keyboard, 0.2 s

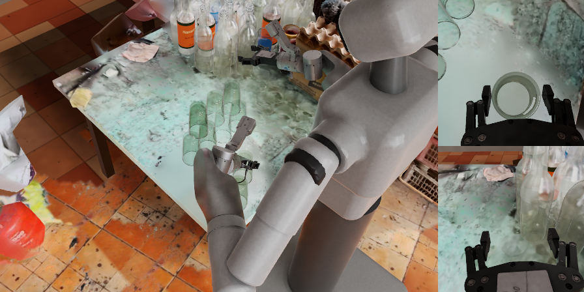R 117 980 1247, -76 28 59, 62 2 79, 70. L 94 1078 854, 32 71 63, 89 0 -45, 63. Camera 1176, 1 76 64, 100 -2 0

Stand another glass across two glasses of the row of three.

L> f1 w1 x17
